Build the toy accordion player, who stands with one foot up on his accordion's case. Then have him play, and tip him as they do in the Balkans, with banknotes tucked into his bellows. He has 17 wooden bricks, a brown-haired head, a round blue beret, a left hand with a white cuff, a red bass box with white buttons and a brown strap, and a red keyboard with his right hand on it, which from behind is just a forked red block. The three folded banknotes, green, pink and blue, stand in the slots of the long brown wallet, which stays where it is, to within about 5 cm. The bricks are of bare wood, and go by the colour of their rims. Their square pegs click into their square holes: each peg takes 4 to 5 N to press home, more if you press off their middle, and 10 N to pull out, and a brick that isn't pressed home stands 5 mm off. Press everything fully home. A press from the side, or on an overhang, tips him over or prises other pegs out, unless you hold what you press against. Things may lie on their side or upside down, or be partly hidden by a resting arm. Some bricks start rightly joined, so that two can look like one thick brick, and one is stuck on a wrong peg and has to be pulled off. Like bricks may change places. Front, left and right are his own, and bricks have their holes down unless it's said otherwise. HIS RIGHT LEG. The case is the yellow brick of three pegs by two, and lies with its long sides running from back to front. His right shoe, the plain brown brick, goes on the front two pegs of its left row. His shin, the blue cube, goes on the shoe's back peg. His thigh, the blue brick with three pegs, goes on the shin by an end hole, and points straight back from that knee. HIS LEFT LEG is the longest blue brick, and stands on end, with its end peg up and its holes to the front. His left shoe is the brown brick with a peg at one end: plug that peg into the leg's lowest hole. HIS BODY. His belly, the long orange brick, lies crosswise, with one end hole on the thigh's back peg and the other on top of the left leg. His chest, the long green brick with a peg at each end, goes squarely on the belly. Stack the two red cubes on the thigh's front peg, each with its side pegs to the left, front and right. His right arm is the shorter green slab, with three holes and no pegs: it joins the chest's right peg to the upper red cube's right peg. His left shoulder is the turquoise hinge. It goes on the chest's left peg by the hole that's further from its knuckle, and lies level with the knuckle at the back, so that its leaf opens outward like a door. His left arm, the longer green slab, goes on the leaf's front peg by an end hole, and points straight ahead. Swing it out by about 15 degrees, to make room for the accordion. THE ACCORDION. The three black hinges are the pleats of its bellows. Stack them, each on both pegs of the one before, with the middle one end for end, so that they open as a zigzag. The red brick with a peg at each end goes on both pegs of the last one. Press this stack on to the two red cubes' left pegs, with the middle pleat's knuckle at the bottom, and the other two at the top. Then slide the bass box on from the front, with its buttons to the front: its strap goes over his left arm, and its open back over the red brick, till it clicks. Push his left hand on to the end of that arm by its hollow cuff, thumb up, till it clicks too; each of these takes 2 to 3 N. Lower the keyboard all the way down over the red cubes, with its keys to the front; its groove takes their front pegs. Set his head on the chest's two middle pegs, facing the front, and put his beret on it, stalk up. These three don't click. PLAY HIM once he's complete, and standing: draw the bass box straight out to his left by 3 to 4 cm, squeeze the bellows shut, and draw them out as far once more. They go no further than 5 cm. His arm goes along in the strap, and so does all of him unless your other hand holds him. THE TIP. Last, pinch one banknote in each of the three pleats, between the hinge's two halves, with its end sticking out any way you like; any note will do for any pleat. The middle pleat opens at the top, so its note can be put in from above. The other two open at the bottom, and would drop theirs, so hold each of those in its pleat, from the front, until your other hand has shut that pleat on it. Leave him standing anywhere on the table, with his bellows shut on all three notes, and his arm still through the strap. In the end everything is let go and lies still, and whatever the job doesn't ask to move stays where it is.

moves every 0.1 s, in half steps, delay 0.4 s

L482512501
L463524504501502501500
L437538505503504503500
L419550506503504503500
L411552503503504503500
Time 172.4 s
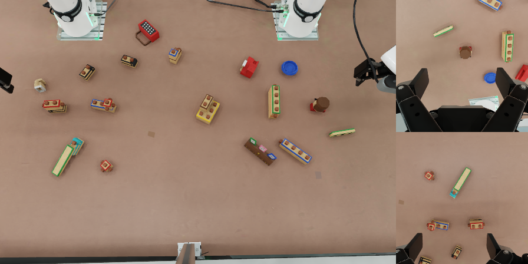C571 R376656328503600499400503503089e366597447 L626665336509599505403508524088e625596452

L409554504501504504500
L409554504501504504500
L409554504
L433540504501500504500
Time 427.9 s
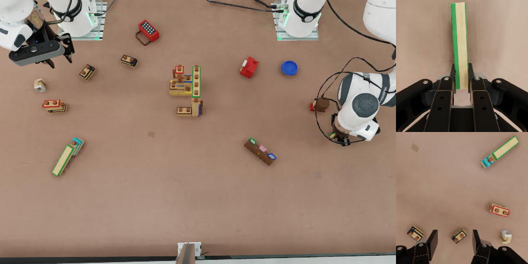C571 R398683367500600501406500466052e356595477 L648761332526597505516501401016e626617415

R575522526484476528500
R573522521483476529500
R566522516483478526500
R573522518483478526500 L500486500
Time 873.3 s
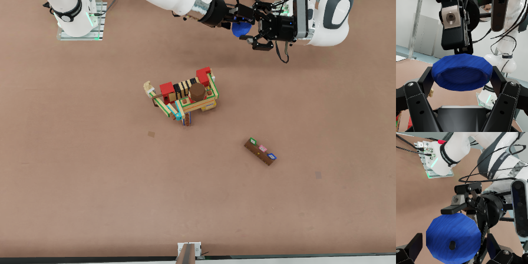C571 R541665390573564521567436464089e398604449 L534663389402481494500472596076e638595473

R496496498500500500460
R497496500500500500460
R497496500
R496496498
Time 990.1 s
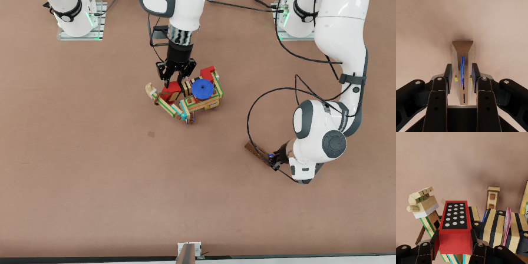C571 R483711362479591463588534534045e403606450 L577749306485598513432500426015e603633405

hold
hold
hold
hold
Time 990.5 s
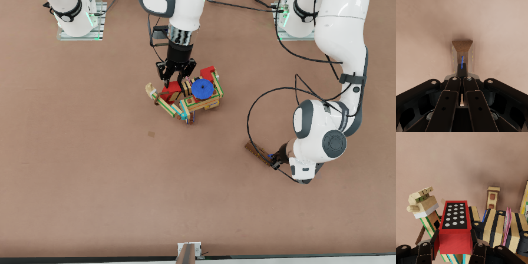C571 R483711362479591463588534534045e403606450 L577749306485598513432500426001e603633406

hold
L504478499
L507456496
L518428514499500499499
L528408537496500496499
L532418568493502493499
L535436592492502488499
L533458608488502487499
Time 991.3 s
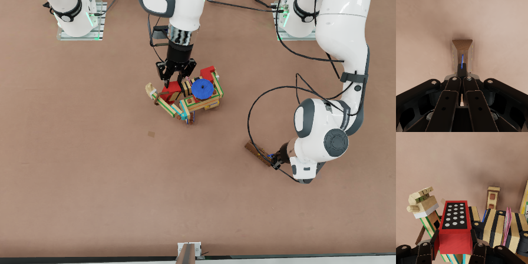C571 R483711362479591463588534534045e403606450 L577745306484598512432498426001e604629408

L524478589491500487499
L522486590488500487499
L524488586485498484499
L525488590482498484499
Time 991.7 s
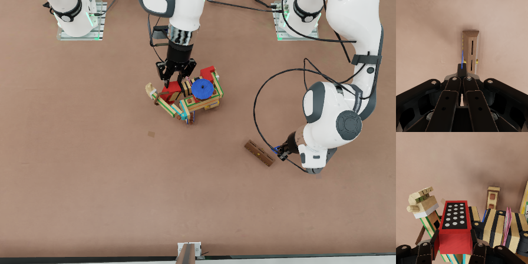C571 R483711362479591463588534534045e403606450 L580734314486599508431496427001e607619416

L519486575485496487499
L513484577484496488499
L512482578482496486499
L510482585478496485499
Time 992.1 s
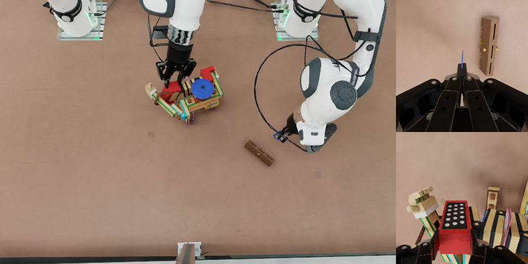C571 R483711362479591463588534534045e403606450 L582733327491600502429495429001e609609428

L506482570484496488499
L498482572482498489499
L495482572478498488499
L491482576474498486499
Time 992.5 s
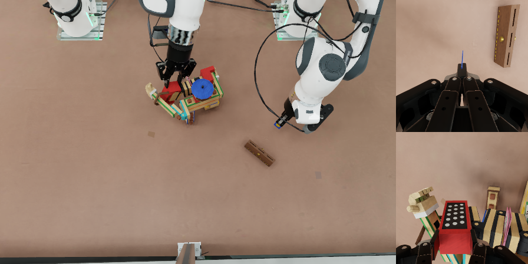C571 R483711362479591463588534534045e403606450 L583732339497600494429494430001e612602439

L490484560479496492499
L479482563479498492499
L474480561475498490499
L466482566469498487499
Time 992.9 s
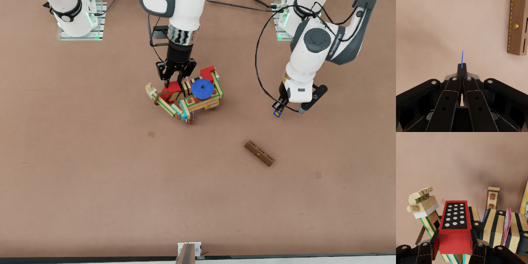C571 R483711362479591463588534534045e403606450 L582732352504599485427493432001e617598449

L468482551476496492499
L461480549475498490499
L458478543474498489499
L452478549468498486499
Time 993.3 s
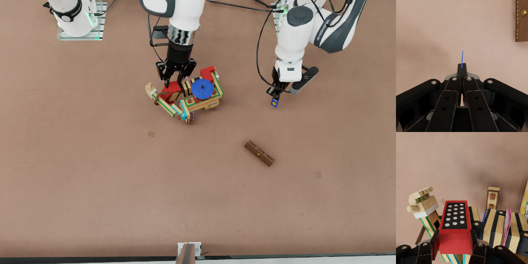C571 R483711362479591463588534534045e403606450 L579732363510596474425490434001e621596457

L461478535474496489499
L457476533471496486499
L452474530468496486499
L442472534464496481499
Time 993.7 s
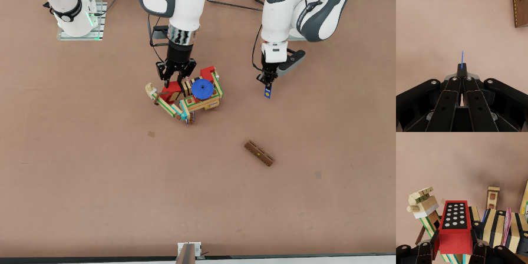C571 R483711362479591463588534534045e403606450 L572732374514592464423487437001e622595462

L451472520469498487499
L441474518469498487499
L436474515467498487499
L424476520462498485499
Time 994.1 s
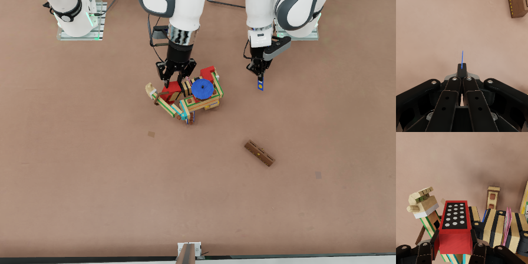C571 R483711362479591463588534534045e403606450 L566732383520586453422486439001e620595466

L427482509469498490499
L414488513469500490499
L407492514471498489499
L399494519467498487499
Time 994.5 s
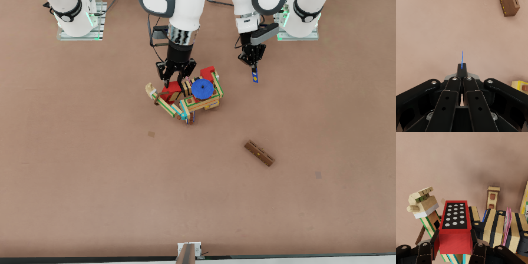C571 R483711362479591463588534534045e403606450 L561730390526579444420485442001e618595468

L407498511474498492499
L400502512471500491499
L395502509469500490499
L385498513465500488499
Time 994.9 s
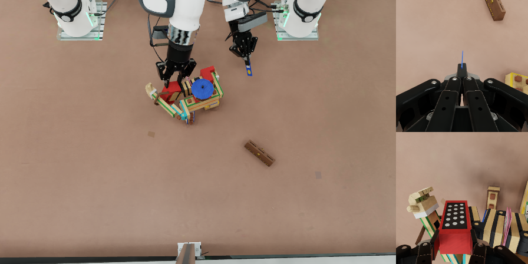C571 R483711362479591463588534534045e403606450 L553728397531567432417484446001e611596467

L398502509472498493499
L391506507472498493499
L387506500471498491499
L377502498467498490499
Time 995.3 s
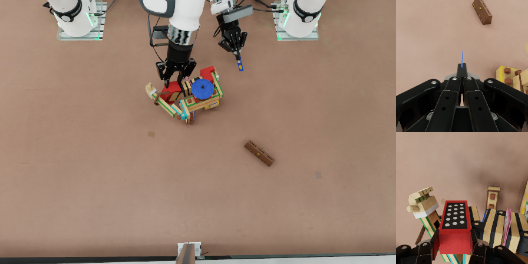C571 R483711362479591463588534534045e403606450 L544727402533555424415483451001e600600463

L393504498472498493499e389574490
L388508493473498494499e387582497
L388506483471498494499
L378500476466498493499
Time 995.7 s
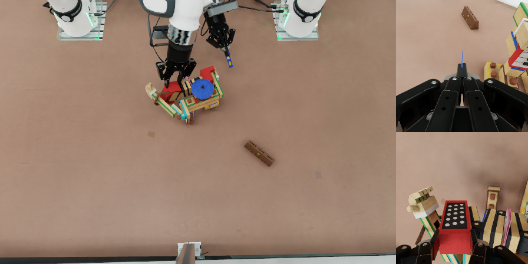C571 R483711362479591463588534534045e403606450 L532726405535544417413484454001e587606460

L398502477473498494499
L395506471475498493499
L393504462475498490499
L385498453472500490499e413606520
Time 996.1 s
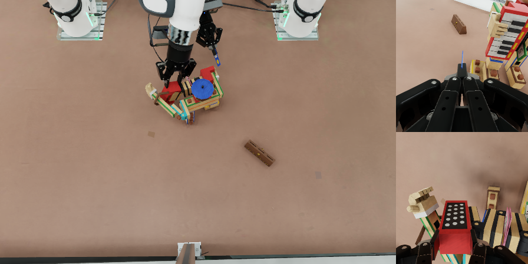C571 R483711362479591463588534534045e403606450 L520726406536533413411484457001e575614459

L403500461476498492499e427592523
L403500458476498492499
L400498453474500492499
L392494447472500490499
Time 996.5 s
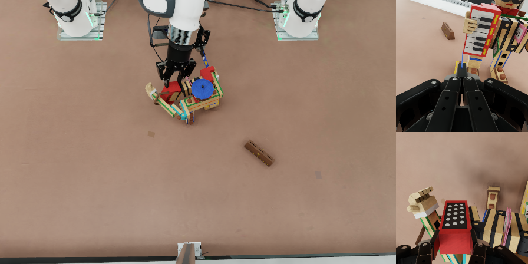C571 R483711362479591463588534534045e403606450 L508727403536524410410484459001e565624460

L412498453476498492499
L418500448478498493499
L425498447479498495499
L429494446478498496499
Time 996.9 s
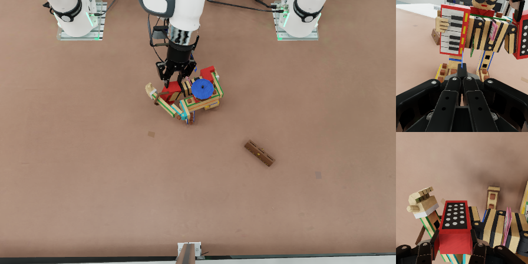C571 R482711362479591463588534534045e403606450 L496727398536516408409485462001e558633461

L443492458480498496499
L457492458482498498499
L466492463483500499499
L472490463483500499499
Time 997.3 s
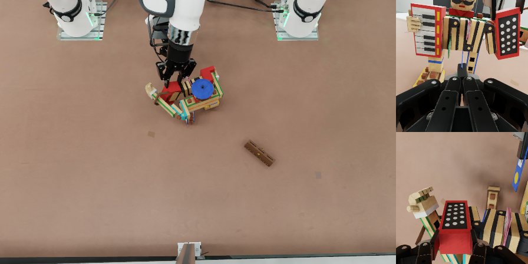C571 R482711362479591463588534534045e403606450 L488728392536511407408487463001e553643461

L476490465485500498499
L477492472486500499499
L481494474489500499499
L483494472489500499499
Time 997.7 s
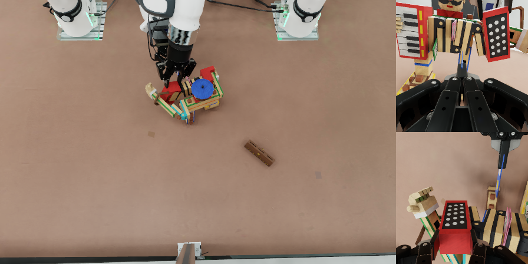C571 R482711362479591463588534534045e403606450 L485728387537508407408486463001e551648460

L486494470490500501499
L486496467490500501499
L486498470490502501499
L484498474490502501499e491526505
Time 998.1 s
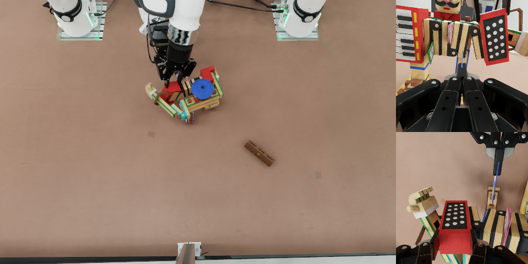C571 R482711362479591463588534534045e403606450 L485727385537506407408487463001e551649460

L483500478491502502499
L483500481491502502499
L482498486491502502499
L483498491492502500499
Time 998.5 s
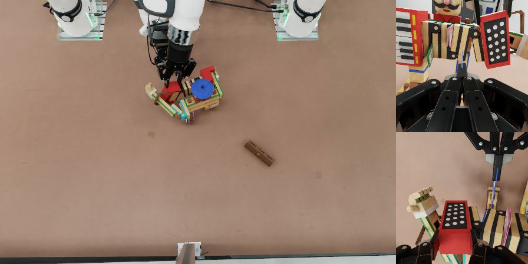C571 R482711362479591463588534534045e403606450 L485727383537505407408487462001e551649459

L482498492492502500499
L482498492493502501499
L482498492491502502499
L483498491491502502499
